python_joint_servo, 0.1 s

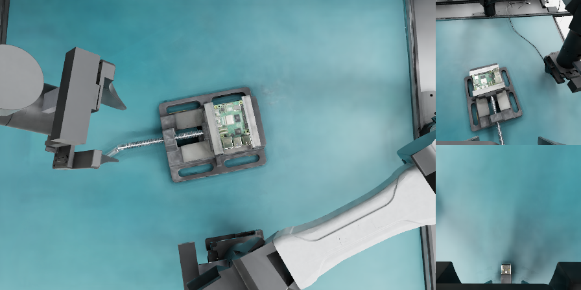R joints 22 133 112 -62 2 21, -223 -91 19, -1 12 -99, 99 15 0, 36. L joints -1 72 73 -41 0 0, -38 129 231, -8 -75 -65, -99 10 0, 74. Camera -152 0 766, 18 -3 -98, 0 -100 3
right.servo_j([0.391, 2.330, 1.955, -1.084, 0.043, 0.358])
right.gripper.move(0.036)
left.servo_j([-0.013, 1.263, 1.265, -0.715, -0.004, -0.008])
left.gripper.move(0.074)

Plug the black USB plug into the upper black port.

right.servo_j([0.392, 2.341, 1.938, -1.062, 0.050, 0.364])
right.gripper.move(0.037)
